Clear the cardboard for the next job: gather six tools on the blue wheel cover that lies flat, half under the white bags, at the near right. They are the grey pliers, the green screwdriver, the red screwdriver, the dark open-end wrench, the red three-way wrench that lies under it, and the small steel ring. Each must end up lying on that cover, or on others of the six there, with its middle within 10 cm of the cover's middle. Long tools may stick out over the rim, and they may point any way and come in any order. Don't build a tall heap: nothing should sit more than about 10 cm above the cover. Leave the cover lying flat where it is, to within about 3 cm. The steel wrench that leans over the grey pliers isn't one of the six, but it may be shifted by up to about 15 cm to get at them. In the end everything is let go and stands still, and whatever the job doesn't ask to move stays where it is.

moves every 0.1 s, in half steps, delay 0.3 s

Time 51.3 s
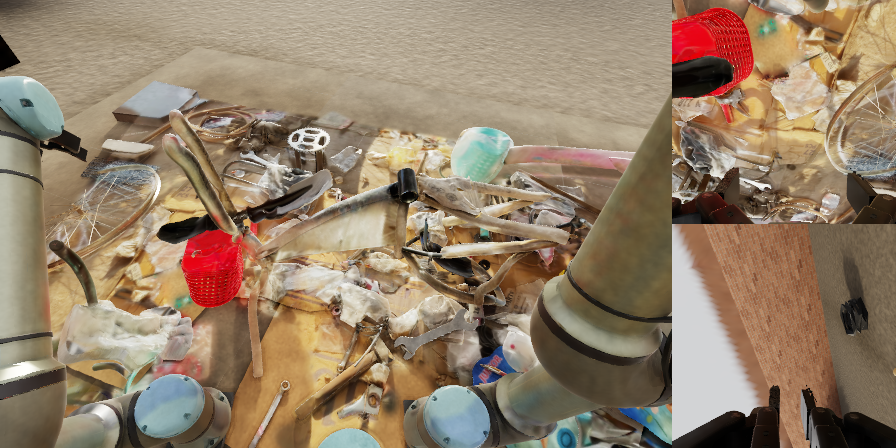C549 R662468307600498500502595530020 L359602378501589546400500502088

hold
hold
hold
hold
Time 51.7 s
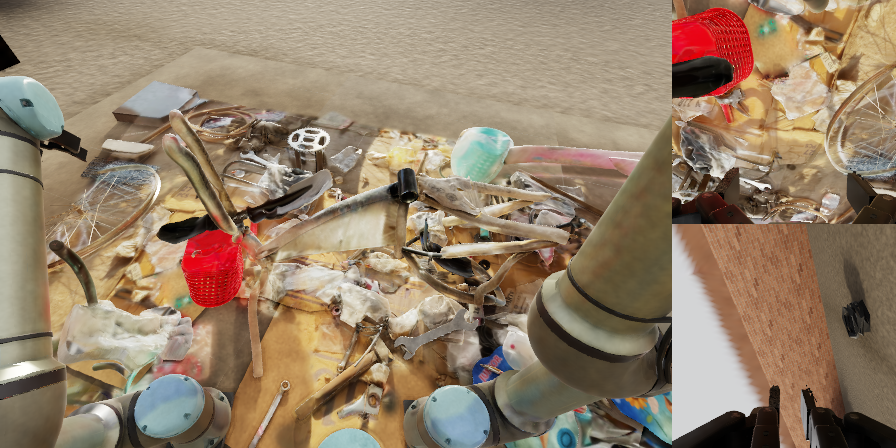C549 R662467303600498499503595531020 L359602378501589546400500502088

R500500494504500500500
R499500482514496503500
R501504464531494505500
R506514449545490510500
R515534441555488515500
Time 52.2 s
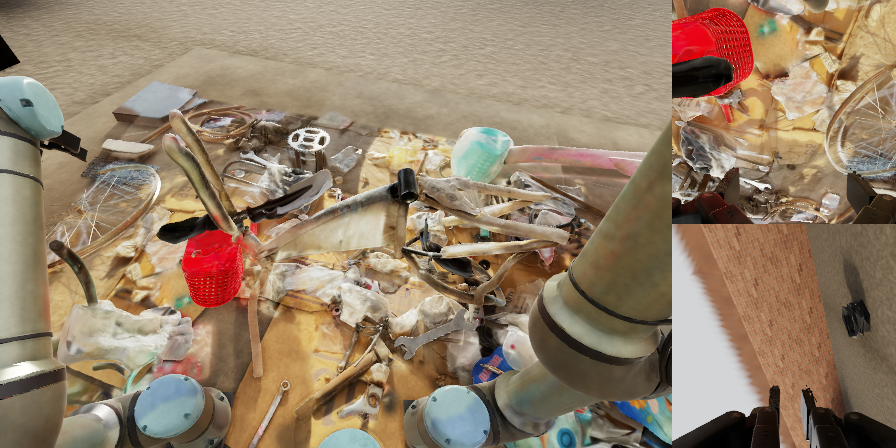C549 R662467302600498499503594533020 L359602378501589546400500502088

R530564431564486527500
R545600440569484536500
R557642463570480548500
R563684491569478558500
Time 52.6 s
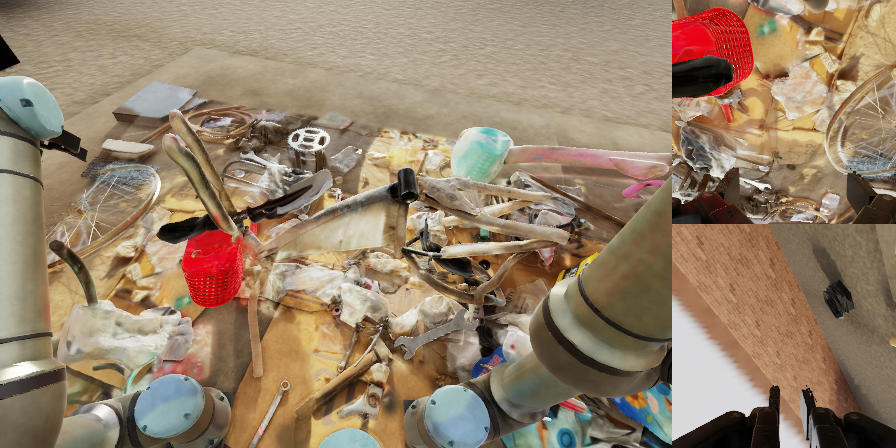C549 R664471292600505506493581559020 L359602378501589546400500502088

R554720528566474571500
R536746565559470577500
R508760598549466582500
R476758622539464583500
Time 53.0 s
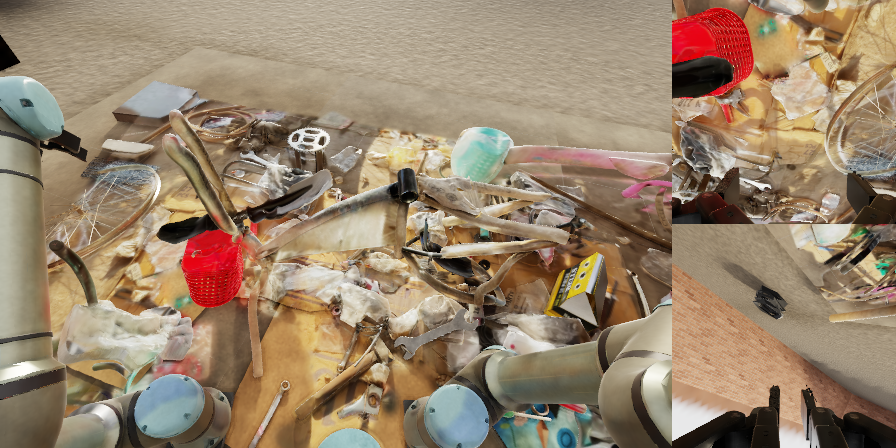C549 R674498287592530526463540584020 L359602378501589546400500502088

R445744631529464584500
R418720629521464579500
R403686616514466569500
R401648594509470557500
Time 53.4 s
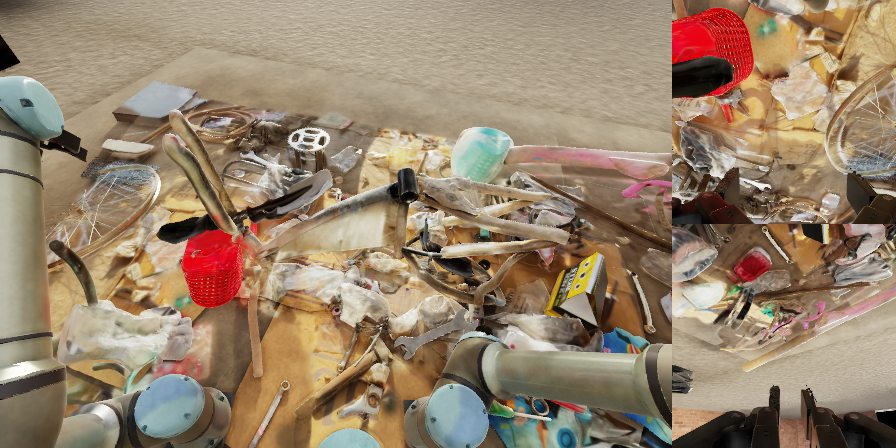C549 R674545305559558556439488578020 L359602378501589546400500502088

R417606567505476542500
R445564541502484526500
R477528516501494510500
R494506504
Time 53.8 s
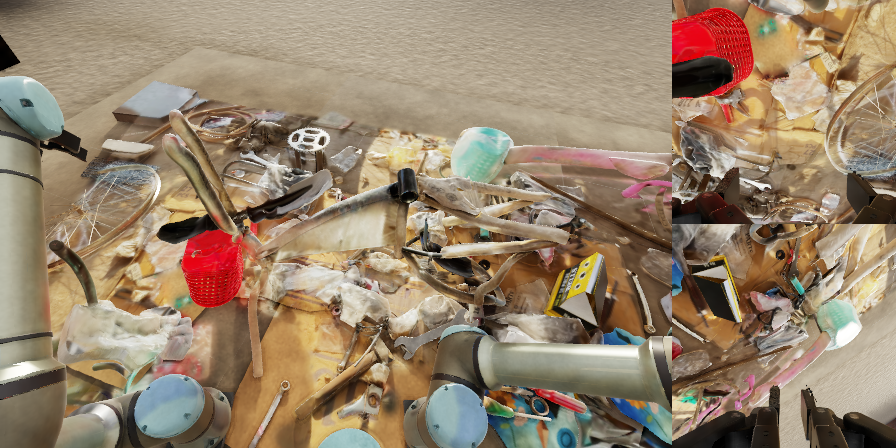C549 R659575324522569569436456563020 L359602378501589546400500502088

hold
hold
hold
hold
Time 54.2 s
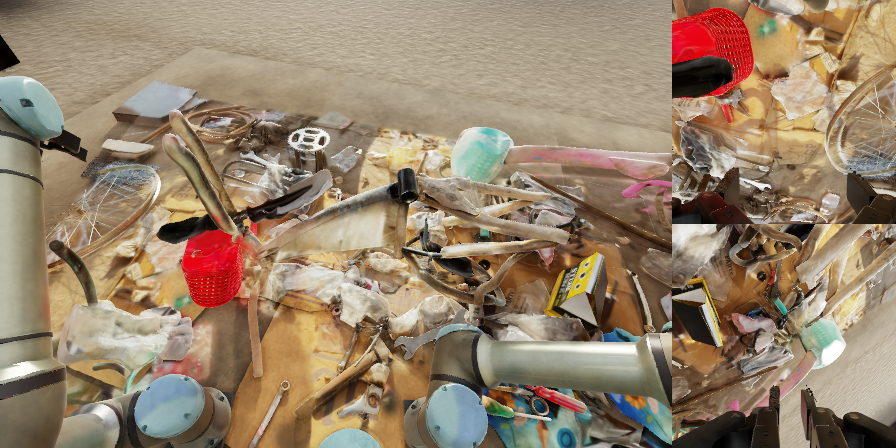C549 R652583329510570571437449559020 L359602378501589546400500502088

R512434505500500504508
R527366510499500508508
R528356518497500512507
R518394521497498510500
R512448523497498510500
R504472524499496510500
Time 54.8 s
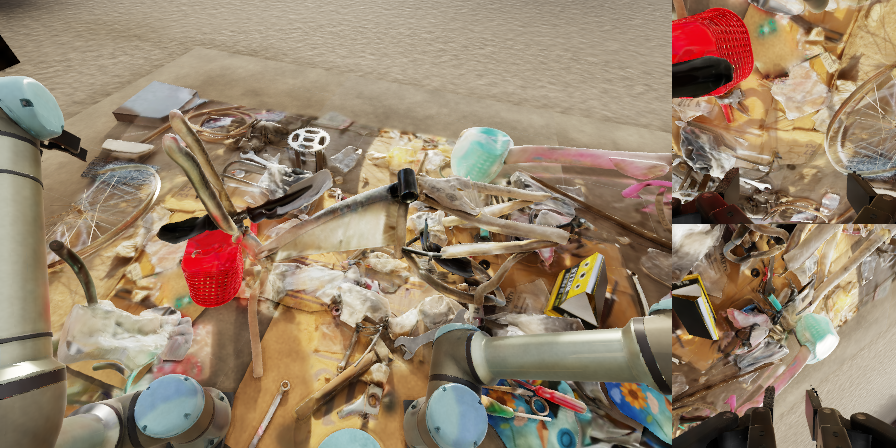C549 R655573329508570571439447559027 L359602378501589546400500502088

R478504530500496522500
R453516534503496534500
R405520542507496558500
R373516545510496575500
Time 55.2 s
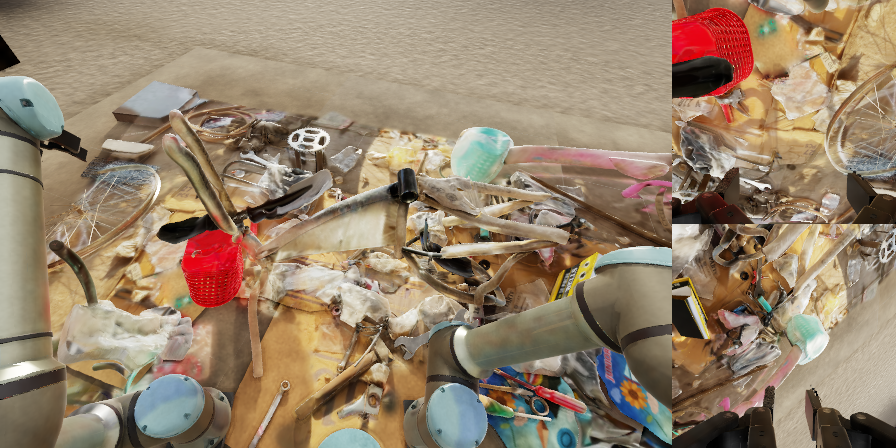C549 R658559334501571570443443559027 L359602378501589546400500502088

R341494545510496594500
R333472544508494600500
R348450535506492598500
R370438529506490592500
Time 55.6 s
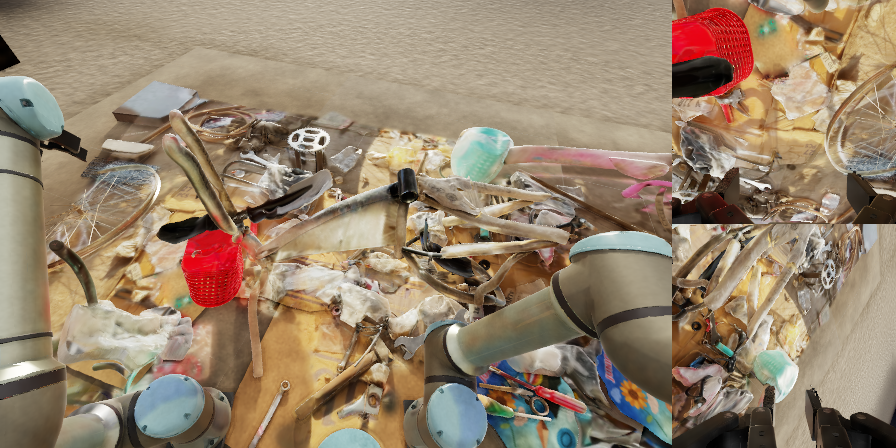C549 R644562341478565573462425555027 L359602378501589546400500502088

R413452519500490568500
R441468515496490552500
R479508510494488525500
R497534510495488512500
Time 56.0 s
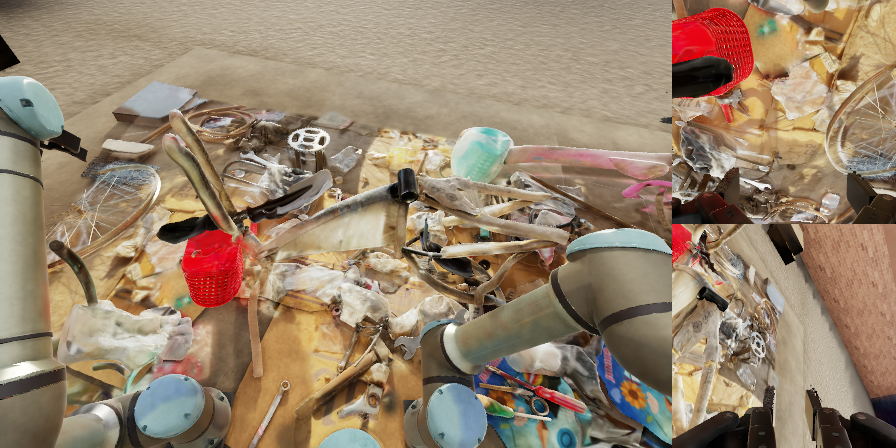C549 R614553348440532573516415550027 L359602378501589546400500502088

R509570511494486499500
R511586513494486495500
R513618513493486487500
R515640515492488481500
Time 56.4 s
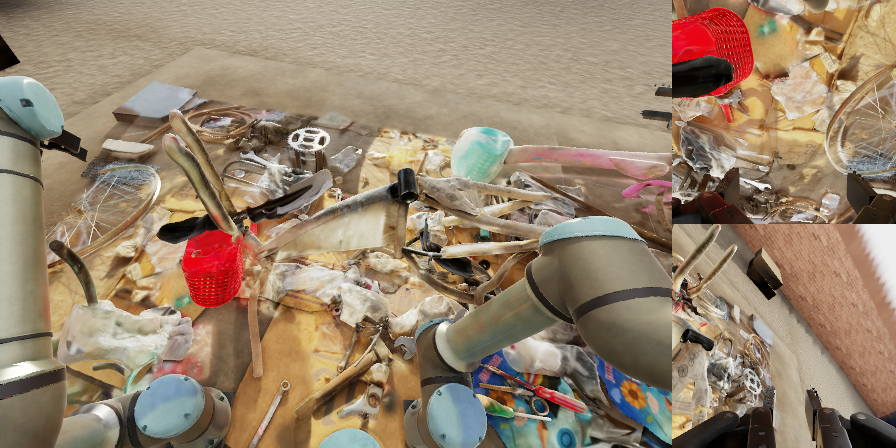C549 R611556350430523567526421555027 L359602378501589546400500502088

R520678518493488468500
R526700522495486460500
R517634513498490470500
R506554503499496488500
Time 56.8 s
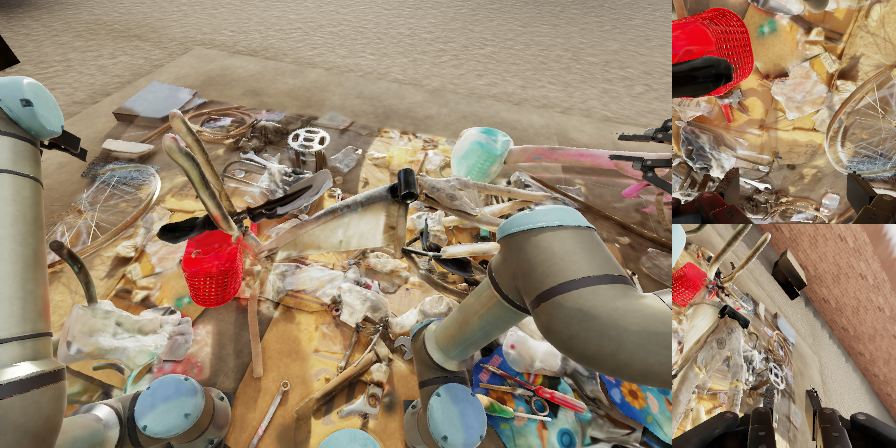C549 R614578353427533560515421560027 L359602378501589546400500502088

R498496498
hold
hold
hold
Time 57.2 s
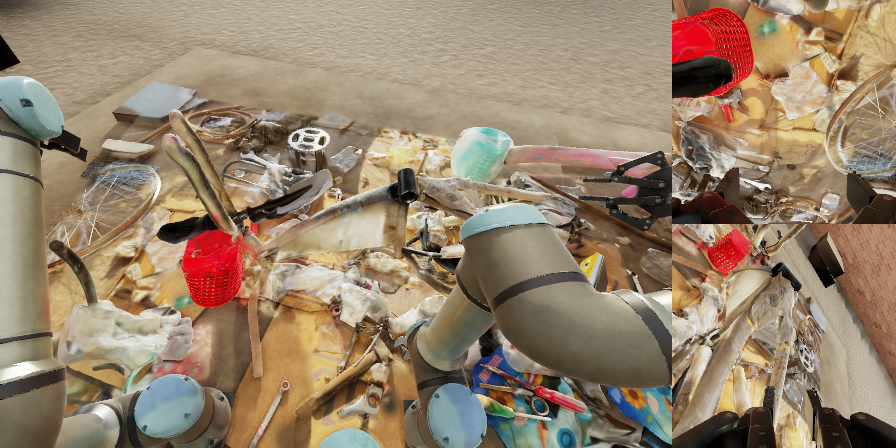C549 R617600355430544556499421562027 L359602378501589546400500502088

R512516505500496500500
R525534510500494502500
R546568520502486504500
R556588527502484506500
R561612537502478506500
R560620541500478504500
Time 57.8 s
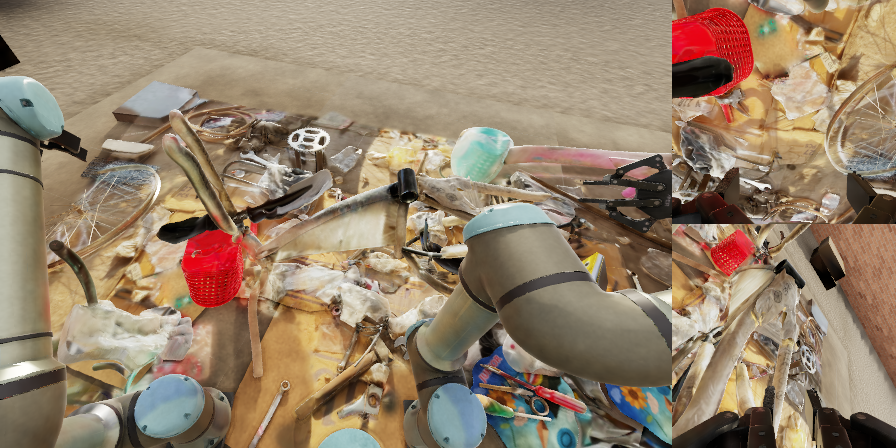C549 R620603356428544554498421561027 L359602378501589546400500502088

R549626540500478502500
R541626539500482500500
R529632540500482500500
R528638544500480500500
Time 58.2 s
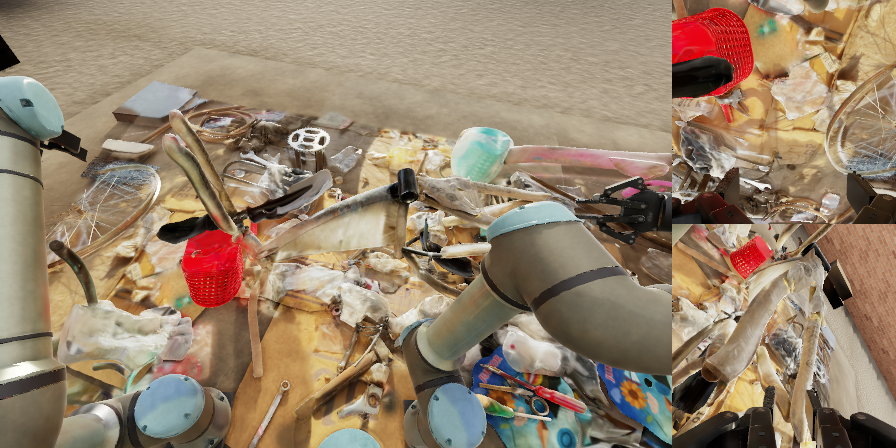C549 R630623363421541545493420560027 L359602378501589546400500502088

R520642550500480500500
R517640555498482500500
R509640559498484498500
R505638562500484498500
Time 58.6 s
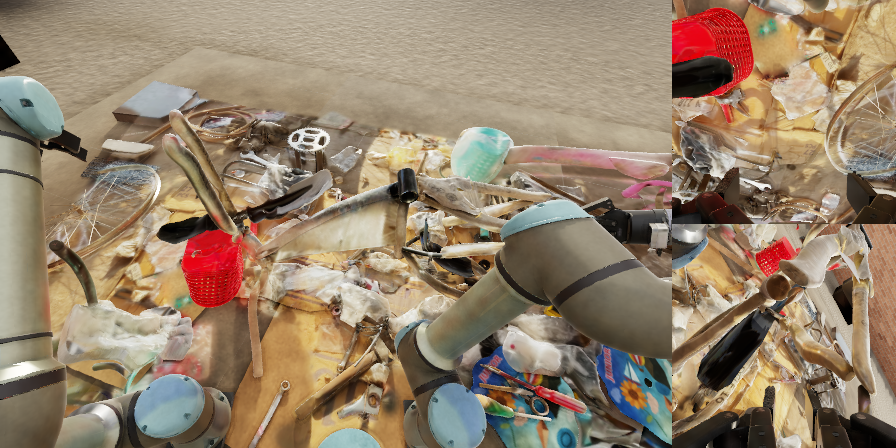C549 R636647371416541535485420558027 L359602378501589546400500502088

R499640560502486496500
R497642556502490496500
R486644553503494492500
R476644550505498488500
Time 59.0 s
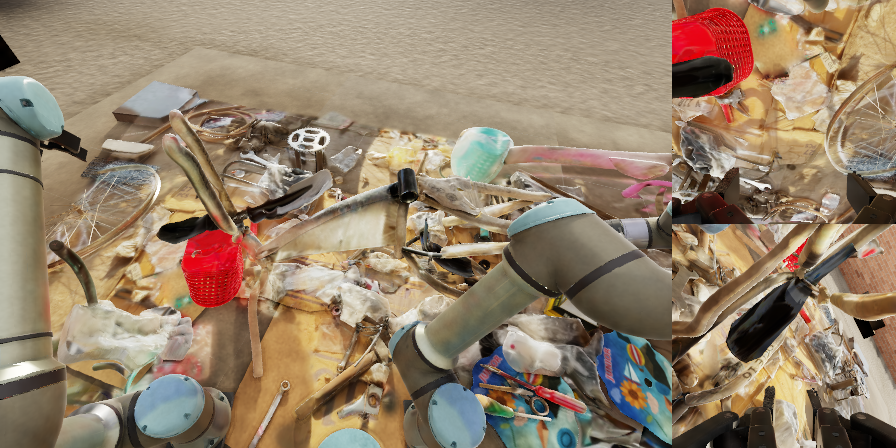C549 R638672382414543526478421557027 L359602378501589546400500502088

R456638550504502482500
R446632549504504478500
R437610543504504478500
R439590537506504479500
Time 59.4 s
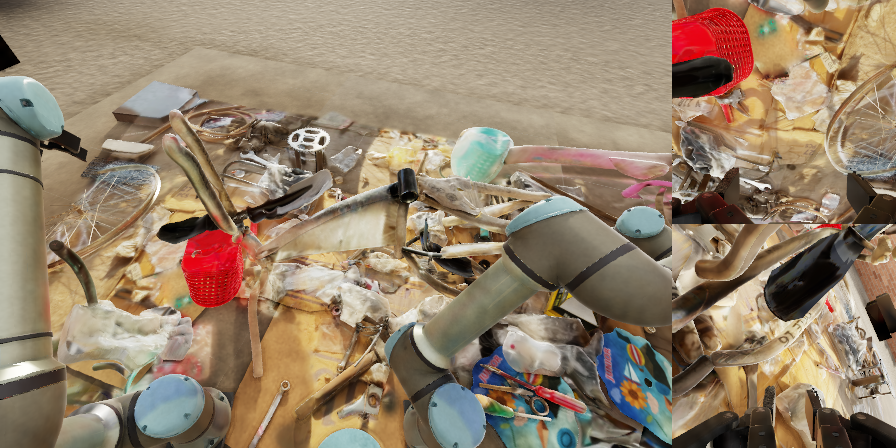C549 R635699391416548524471421554027 L359602378501589546400500502088

R446564527505506486500
R455550520503506490500
R477524510501502494500
R490510505
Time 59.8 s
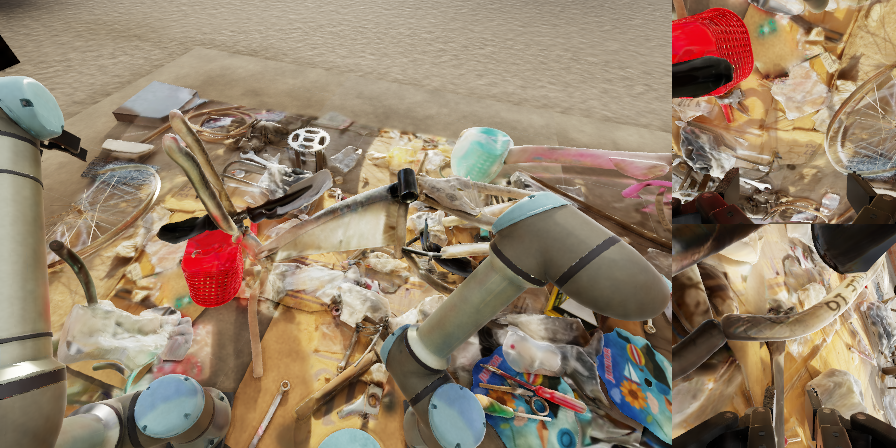C549 R624718399424558528462424552027 L359602378501589546400500502088

hold
hold
hold
R480520504
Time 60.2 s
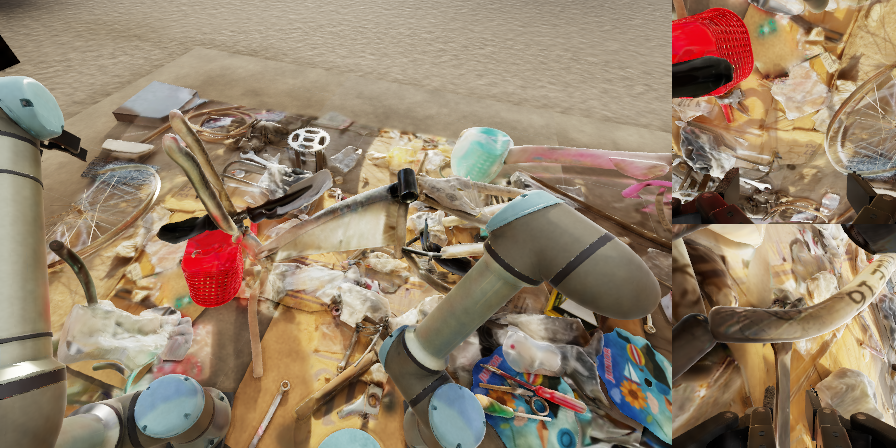C549 R620723401426560530460425552027 L359602378501589546400500502088

R462540507504500500500
R453546512
R457540514
R469528513
R477522508
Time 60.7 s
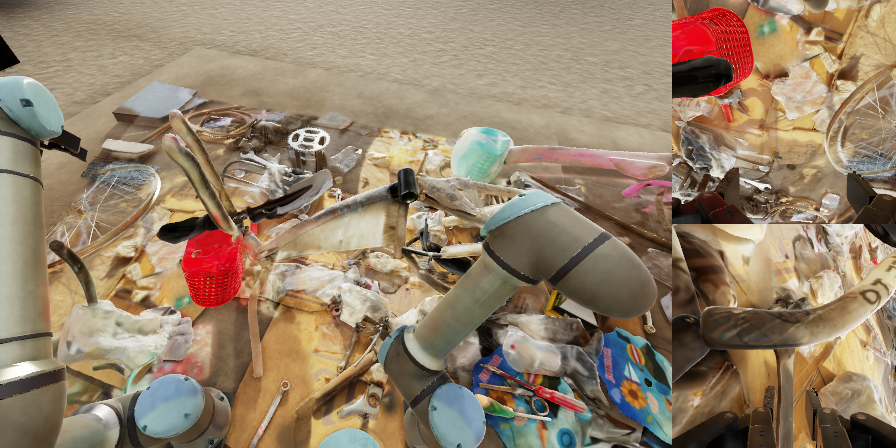C549 R617726401426561530459425551027 L359602378501589546400500502088

R488512503
R494506500
hold
hold
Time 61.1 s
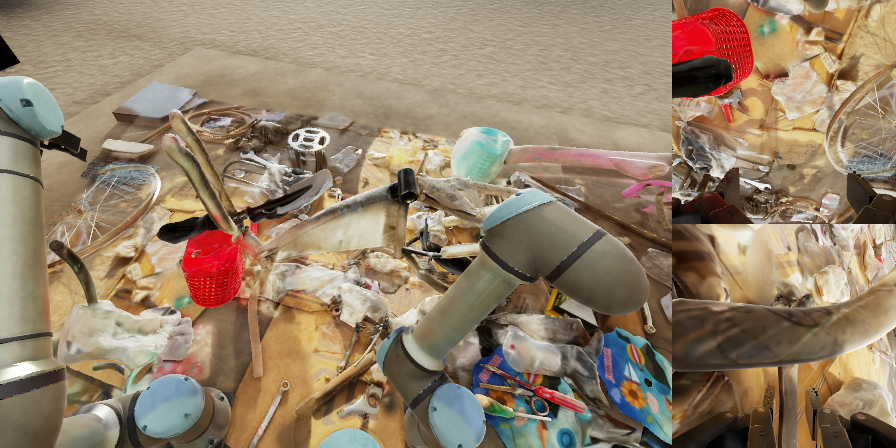C549 R611732404426560531459424551027 L359602378501589546400500502088

R498502500500500500473
R498502500500500500473
R500502500500500500475
R500500500500500500492
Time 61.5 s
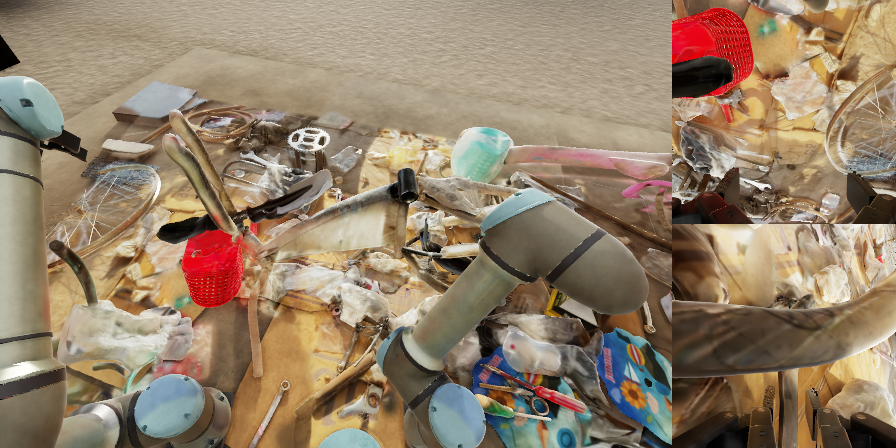C549 R610732404426560531459424551026 L359602378501589546400500502088

R502488504500500500494
R503474508500500500494
R511458515504500498494
R516448523508500497495
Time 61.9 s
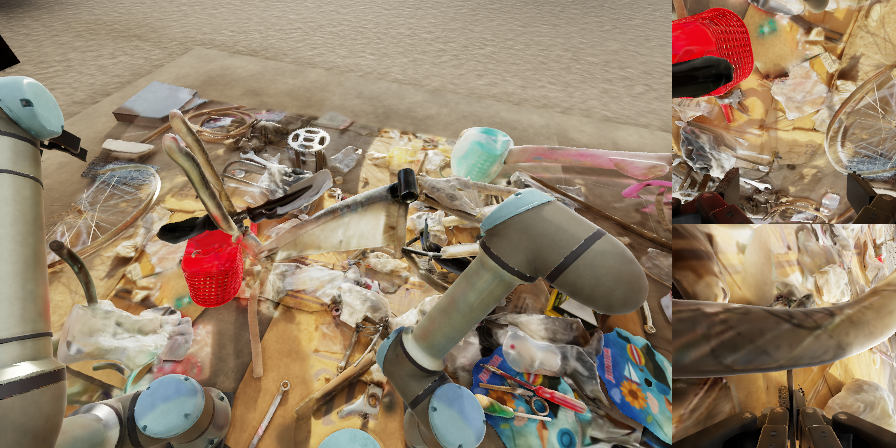C549 R610732404426560531459424551006 L359602378501589546400500502088

R522450524510500497495
R522456524510500497495
R515474515506500498495
R509486507
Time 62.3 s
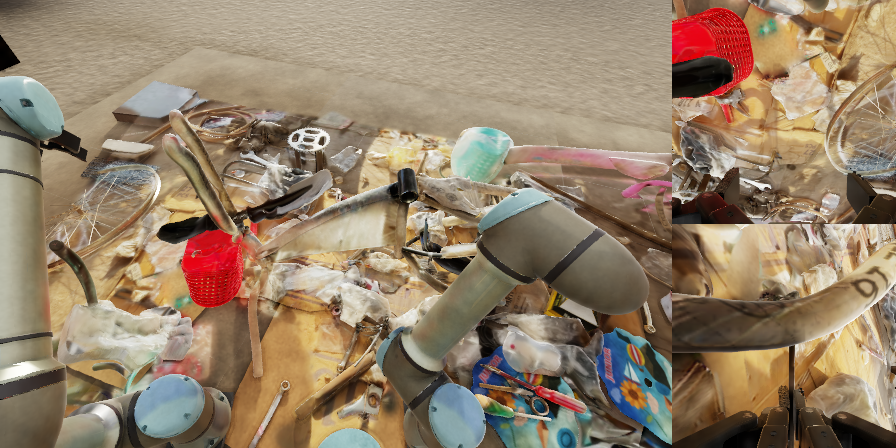C549 R611726406427560532459423549006 L359602378501589546400500502088

R502494500
R502496500
R502496500
hold
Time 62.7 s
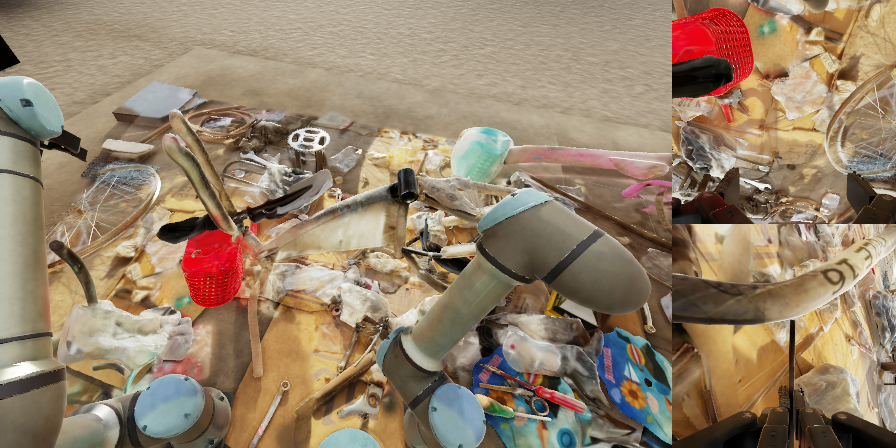C549 R614721409427559534458422547006 L359602378501589546400500502088

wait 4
R517482509508498495495
R535466515513498491495
R557438511521496488495
R566424503523494488495
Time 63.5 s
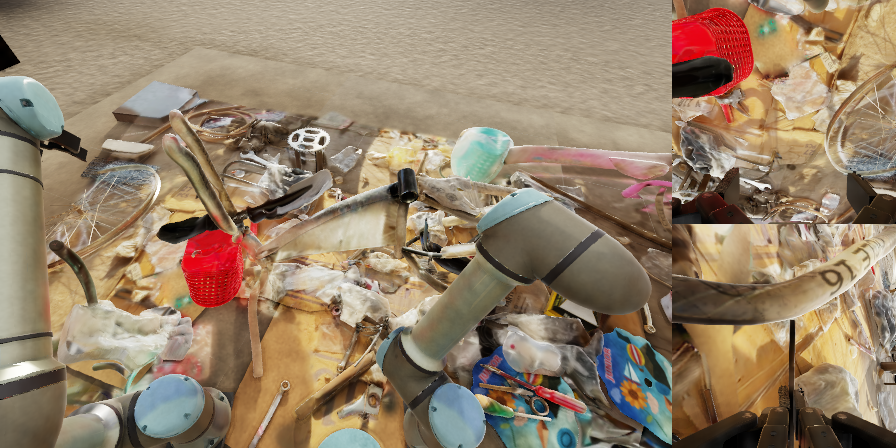C549 R615721409427559535458422546006 L359602378501589546400500502088

R560408469525492488495
R545406442521490486495
R526414405515492489495
R519426392511494493495
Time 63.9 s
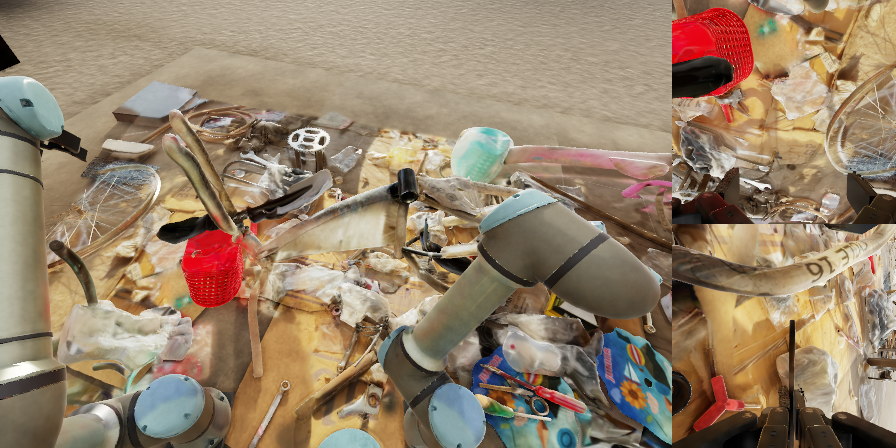C549 R623712410430560539452420536006 L359602378501589546400500502088

R516452374506502500495
R517472370502508504495
R517494364497514508495
R515504364495518510495
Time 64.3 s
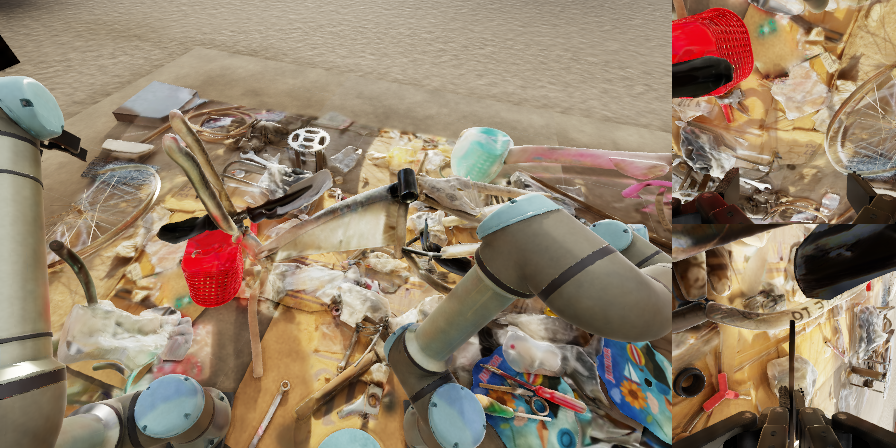C549 R630696396432560543445420525006 L359602378501589546400500502088

R505512363489524509495
R495514362487526507495
R483516363484528505495
R477520365484530503495
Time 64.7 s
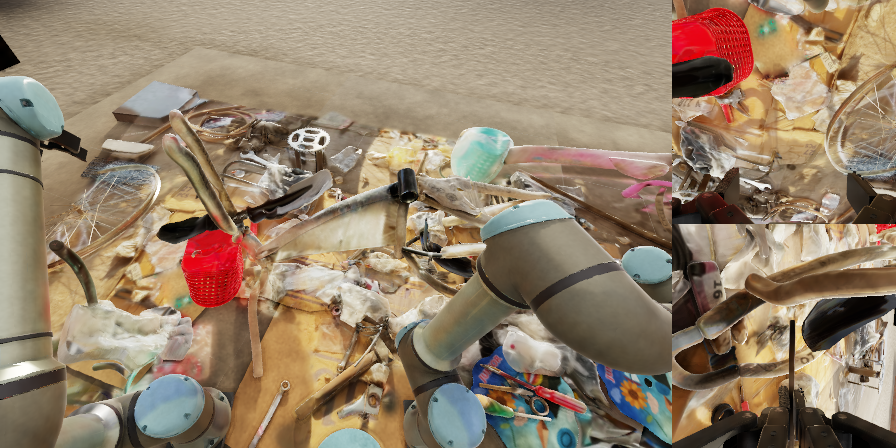C549 R633693368434558548451418531006 L359602378501589546400500502088

R473524368484532501495
R475528368484530501495
R477534367486530503495
R477538369488530505495
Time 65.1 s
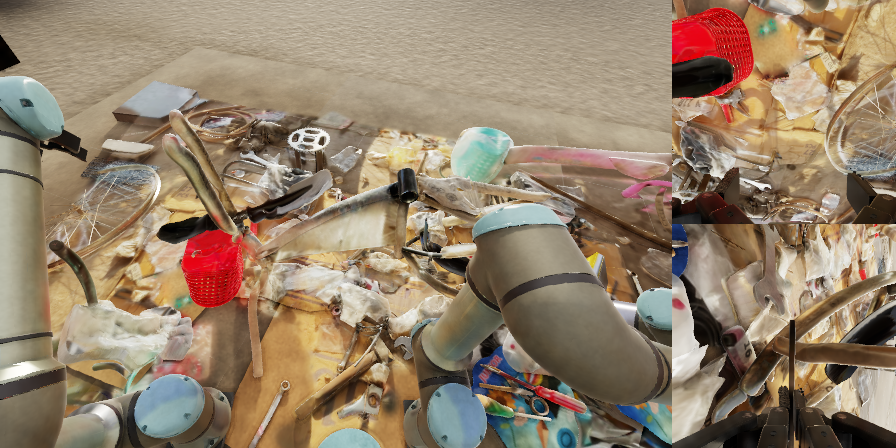C549 R630696343442561554460421547006 L359602378501589546400500502088

R483542369493528507495
R487544369495526506495
R489548370497526508495
R487552373497526508495
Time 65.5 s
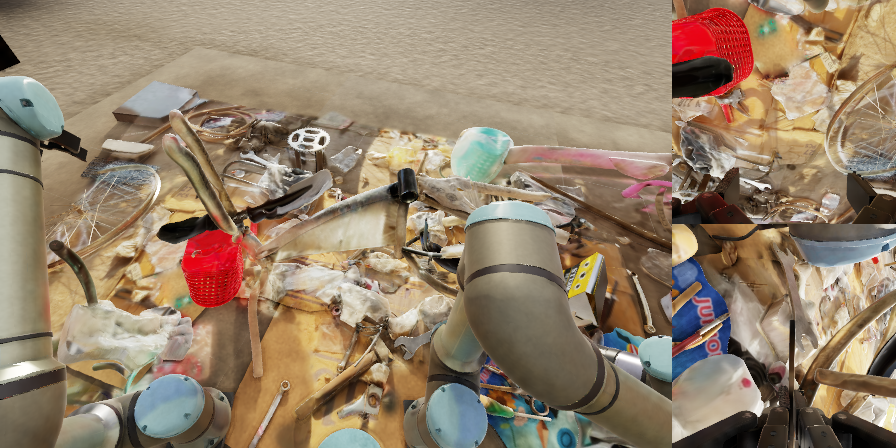C549 R626702319452565559472425560006 L359602378501589546400500502088

R486562379495524510495
R484572383493524511495
R487580413493520511495
R491584437497516508495
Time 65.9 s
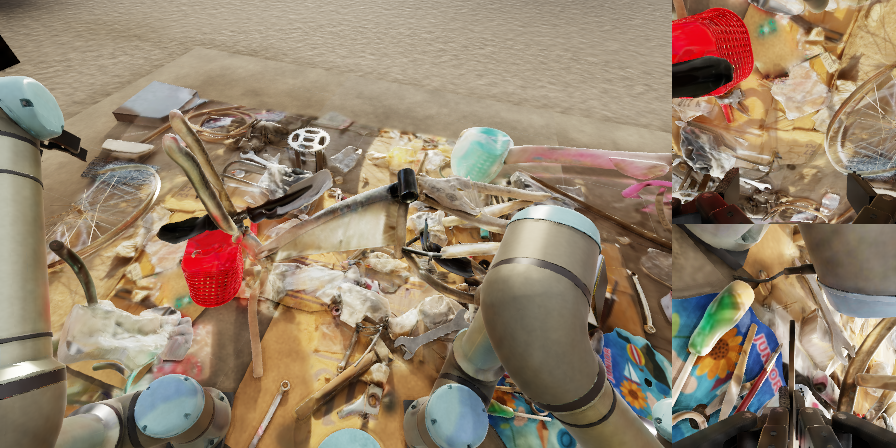C549 R624711294459565564486426566006 L359602378501589546400500502088

R496568472498506504495
R497550486
R498530500
R496526502
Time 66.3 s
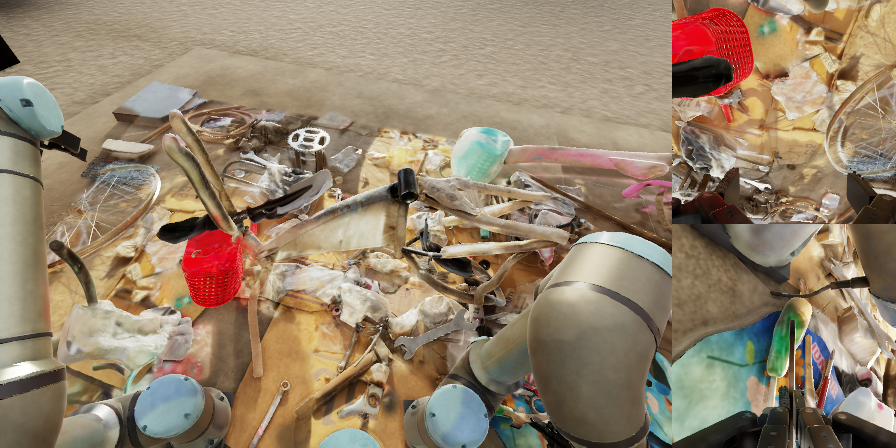C549 R623725279463565566498428569006 L359602378501589546400500502088

R496516502
R498508502
hold
hold
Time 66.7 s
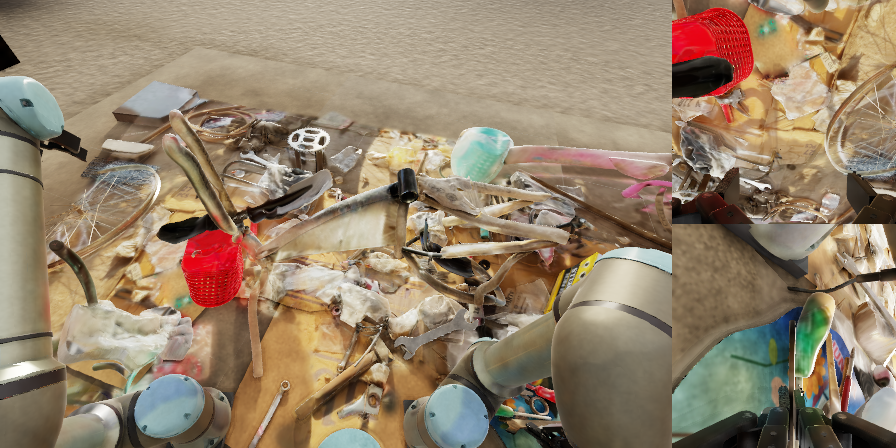C549 R622730278463565566498428570006 L359602378501589546400500502088

R498500500502500500516
R498500500502500500516
R503484492502502502516
R509468483
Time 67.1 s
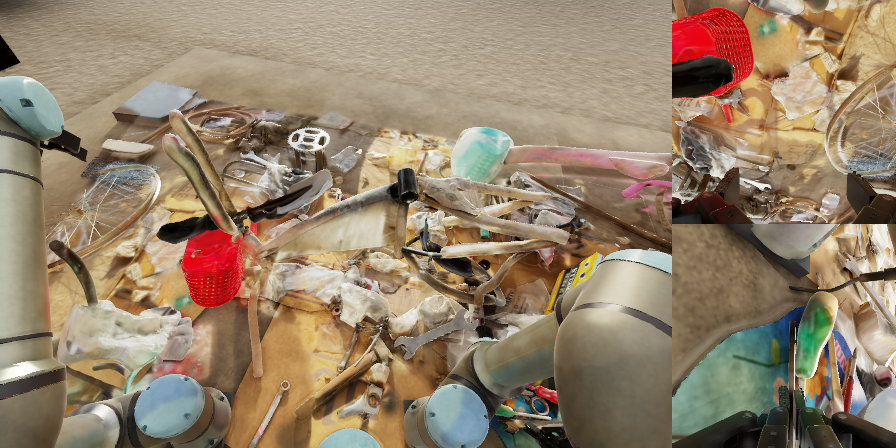C549 R622731278463565566498428570006 L359602378501589546400500502088

R516450473
R516444471
R510462479
R503484490
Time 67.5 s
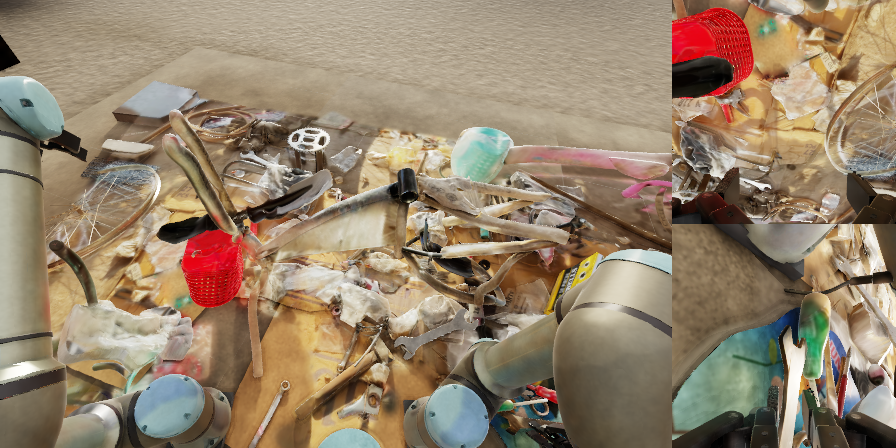C549 R623728276463564567499427569022 L359602378501589546400500502088

hold
hold
hold
hold
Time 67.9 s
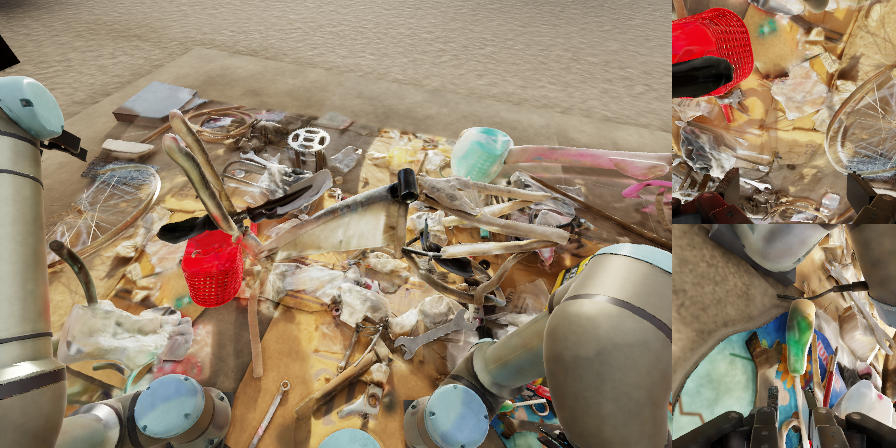C549 R625722273463564567499427569022 L359602378501589546400500502088

R503494516500494494507
R505490534501488488507
R507482564504478480506
R509480582508472473500
R513474609513462467500
R517472627517456462500
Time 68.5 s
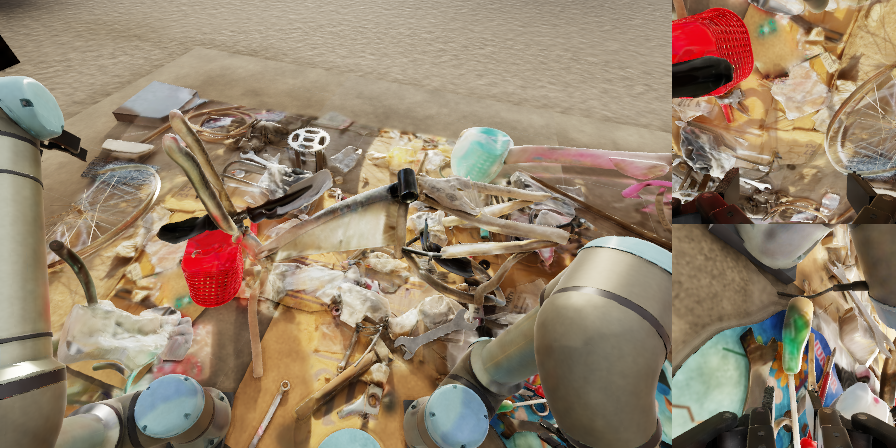C549 R625721277463566566492427568028 L359602378501589546400500502088

R514464641515452465500
R510460648511454465500
R508458642511456469500
R509462636516456471500
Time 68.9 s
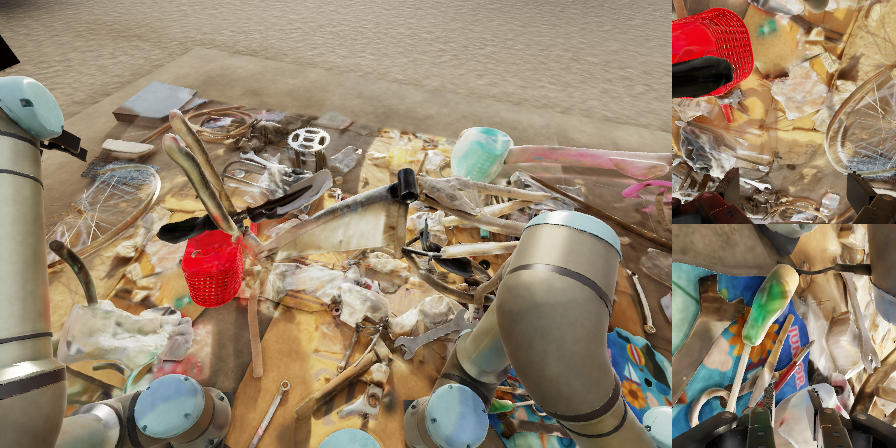C549 R628716297462569562461427557028 L359602378501589546400500502088

R513466631522456476500
R515472635524456478500
R521484635528456480500
R525492634528456480500
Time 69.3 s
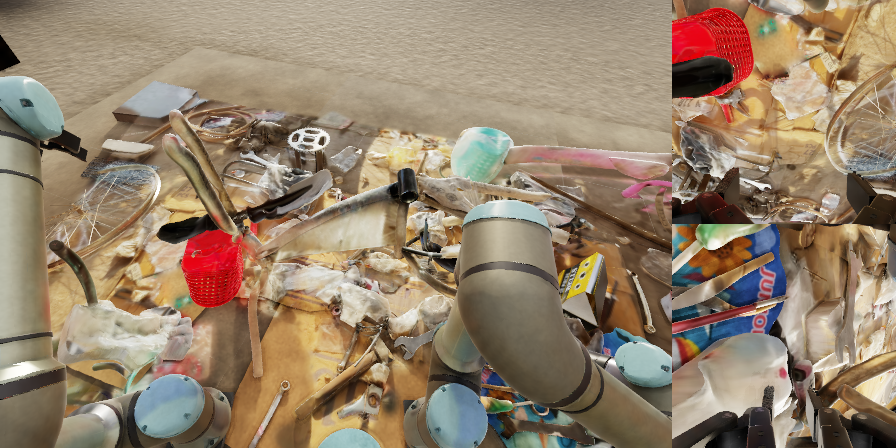C549 R630709322459571557434434535028 L359602378501589546400500502088

R525512630526458478500
R523524629524460476500
R513536635518462470500
R508538644513464467500
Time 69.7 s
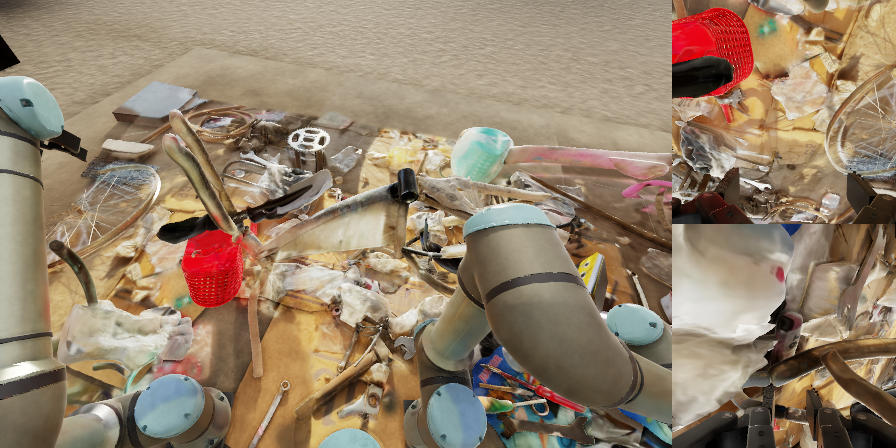C549 R634706347452568556420441503028 L359602378501589546400500502088

R494542649509466467500
R490542645509466469500
R482540640508466471500
R477538634508464471500
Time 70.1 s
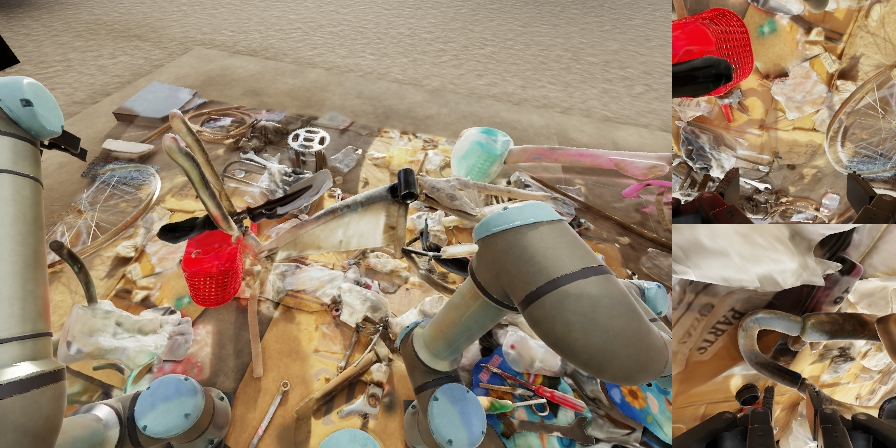C549 R636712372453571552412458477028 L359602378501589546400500502088

R474534617508468475500
R472530599510470479500
R476526572509478485500
R479524556507484489500
